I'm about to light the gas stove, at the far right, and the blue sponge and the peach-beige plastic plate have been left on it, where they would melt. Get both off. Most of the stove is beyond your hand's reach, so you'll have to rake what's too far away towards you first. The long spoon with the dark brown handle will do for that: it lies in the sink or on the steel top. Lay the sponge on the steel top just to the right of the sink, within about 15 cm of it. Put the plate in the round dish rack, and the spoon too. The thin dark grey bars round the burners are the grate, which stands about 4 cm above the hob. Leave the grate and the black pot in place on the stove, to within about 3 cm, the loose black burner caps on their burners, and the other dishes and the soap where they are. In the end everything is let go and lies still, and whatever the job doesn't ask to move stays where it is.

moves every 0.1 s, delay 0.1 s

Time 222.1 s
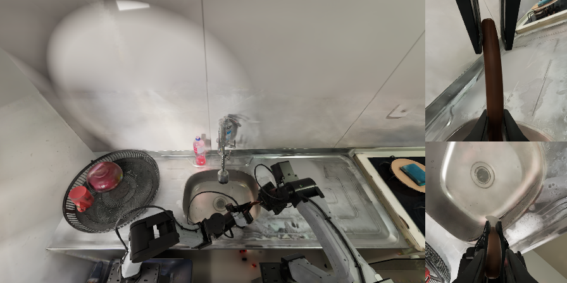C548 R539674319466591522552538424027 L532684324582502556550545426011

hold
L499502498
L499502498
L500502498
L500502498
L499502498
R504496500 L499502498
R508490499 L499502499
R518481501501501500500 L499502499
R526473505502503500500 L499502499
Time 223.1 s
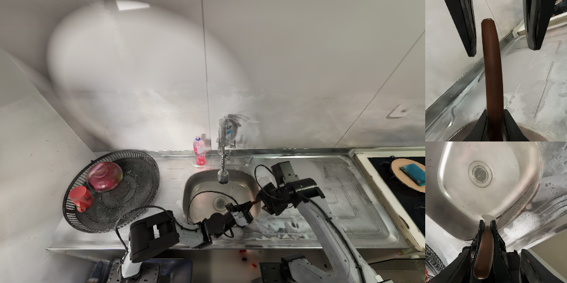C548 R540673318466592522553537424039 L532684324582501557551545426011

R534474512503506500500 L494500499499499500490
R536481515502507500500 L489497499498498500490
R529490513501506500500 L489494500498497499490
R528496516502507500500 L480482502496494497490
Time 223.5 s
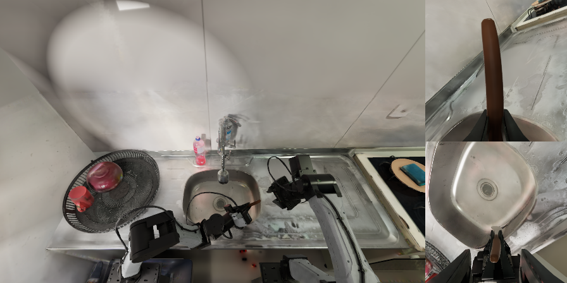C548 R551665322469591528546540421039 L530687323582504557550545425011

R530498520504509500500 L471473503494491495490
R531498523505510499500 L466472504493490495490
R531498527506510499500 L463473505492488495490
R531497528507510499500 L460479505491486496490
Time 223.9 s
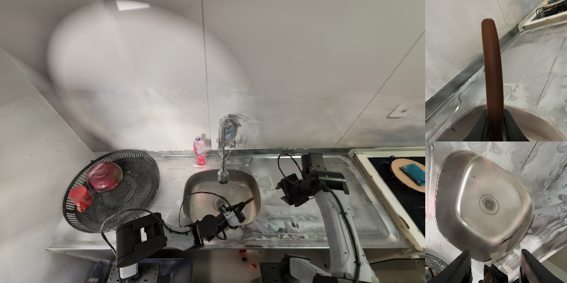C548 R560666326473591532537540416039 L522681323579504562556539427011

R534497529508511498500 L456484505489485497490
R527496525508508498500 L464488506491487498490
R529496525508508498500 L463490508490487498490
R533497525507510498500 L460494508490486499490
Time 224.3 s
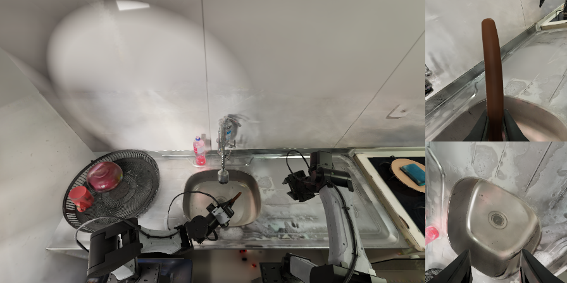C548 R568667331478590538529543415039 L510675324571505570566530431011

R539499527507512498500 L453496508488485499490
R530497523506508498500 L464496508491487499490
R531496523507509497500 L462500511491486499490
R535496523508510497500 L459507513490485500490
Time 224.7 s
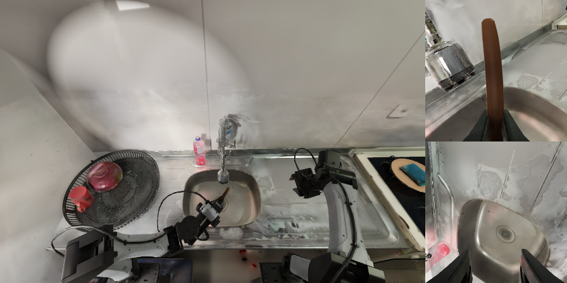C548 R576669336482589542521545413039 L499671324563509577574521436011

R542497525508513497500 L451509514489483501490
R546498525508514497500 L448506515490481499490
R547499525508514497500 L449506515490481499490
R547497525508514497500 L450511515490482500490
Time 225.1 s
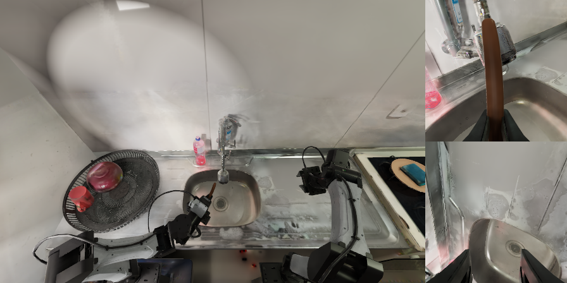C548 R586670340488587548512549414039 L486672328552515584583513446011

R549496524508514496505 L449514515489481501490
R550496524508514496505 L449514513489481500490
R549496521508514496500 L451514512490481500490
R551497520508515496500 L450515511490481500490
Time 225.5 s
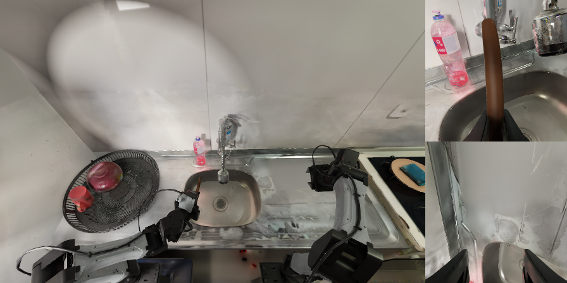C548 R598671345496585552502552415043 L472673332537521590592506461011

R553497520508515495500 L449515511490480501490
R551496519508514495500 L452514509490481501490
R553497518508514495500 L452513509490481501490
R555496517508515495500 L451513508490480500490
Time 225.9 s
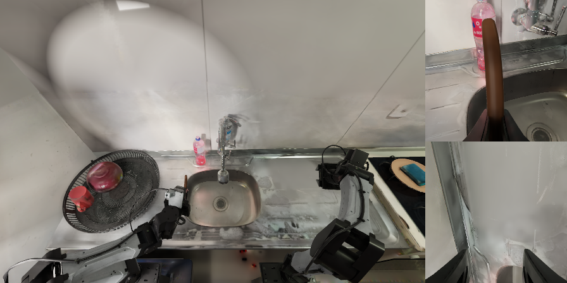C548 R611673349504583555492555417043 L458676336521528594597501478011

R553496515508514495500 L454510507492481500490
R555496514508515494500 L455506506492481499490
R556497512508515494500 L454504506492481499490
R554496512508514494500 L457501506493482499490
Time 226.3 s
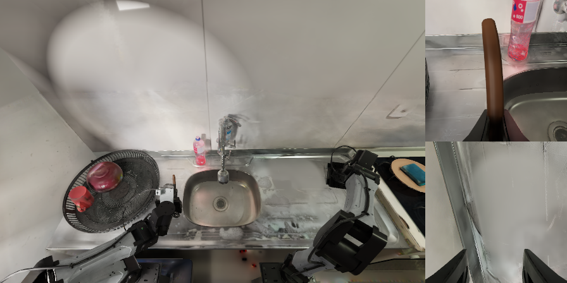C548 R623675351513581557483559421043 L445681338505537593600498496011

R556497511508514494500 L458498505493481498490
R557497510508515494500 L458498503493481498490
R555496509508514494500 L460497502494482498490
R557497507508515494500 L459498501493481499490
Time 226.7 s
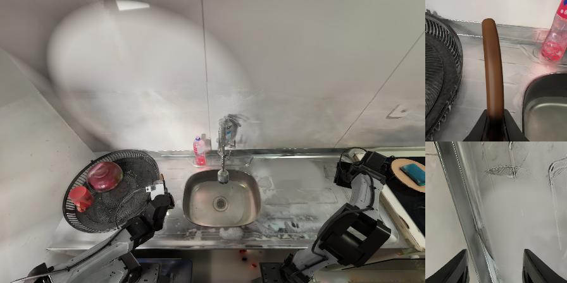C548 R636677353523578558475563426043 L432683340489544589599495514011

R558497505508515494500 L459498500493481498490
R556497504508514494500 L461497500493482498490
R557497503508515494500 L461499498492482498490
R558497502508515493500 L462501496491482498490
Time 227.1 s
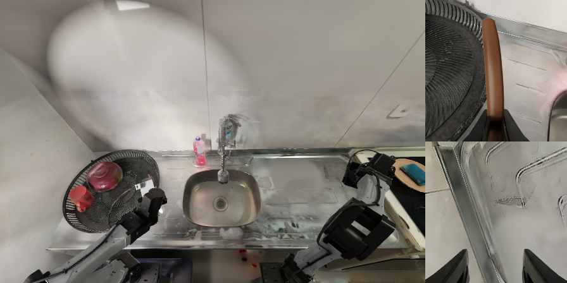C548 R649679354532575558467566433043 L420683340475549583594493533011

R555496502507514493500 L465501496491484498490
R557498499507515493500 L466501495491484498490
R559498497507515493500 L465501494490484497490
R556498497507514493500 L468500494491485497490
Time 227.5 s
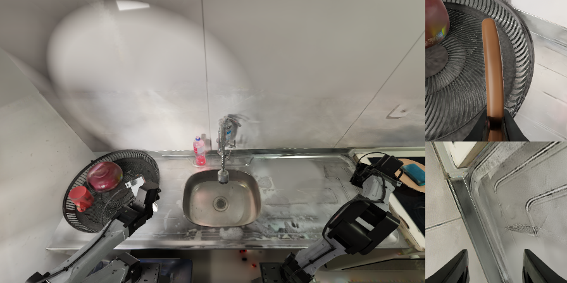C548 R662681354541571557462570440043 L409683340462556574586492550011

R558499495507515493505 L468500493491484496490
R558499493508515493505 L468501492490484495490
R555499493507514493500 L470501491491485496490
R556499491507515493500 L470500490491485495490
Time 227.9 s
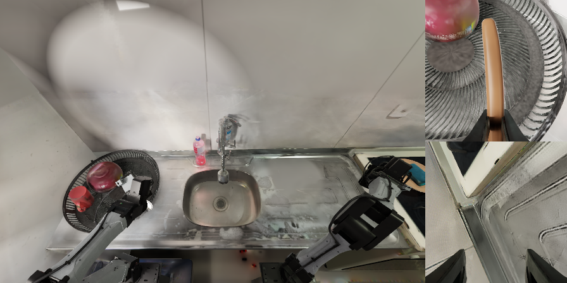C548 R675683352550568554457573447048 L399684339453563562575492565011

R557500489507516493500 L471501489490484495490
R554499490507515493500 L472500490491485495490
R555501487507515493500 L472501489491485494490
R556502484507515492500 L471501486490484493490
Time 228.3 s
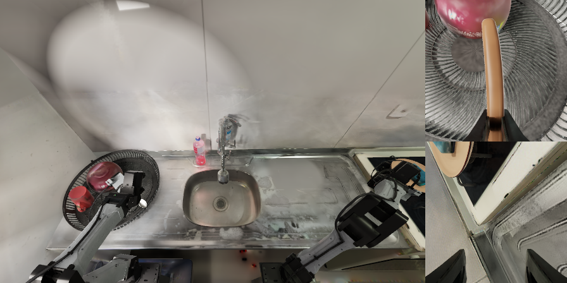C548 R688685350558564550453577456048 L390684338447569550563492577011

R553501485507515492500 L473501487491485494490
R553501483507515492500 L471501486490483492490
R554501483507515492500 L469503483490481491490
R547499485506513493500 L464503481489478489490
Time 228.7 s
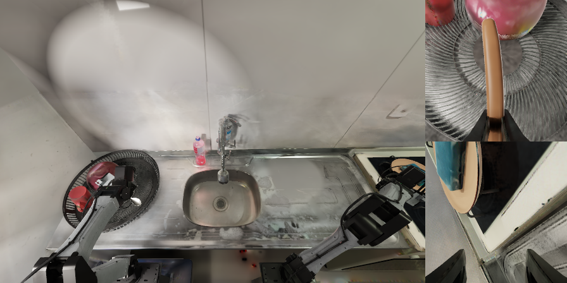C548 R700688346566560545451580465048 L381685336445576536547493588011

R539499486505511494500 L464504479489478488490
R527498489504508495500 L466505478489478487490
R520497493503506495500 L468506477489478486490
R516497495503504495500 L474513478490480487490
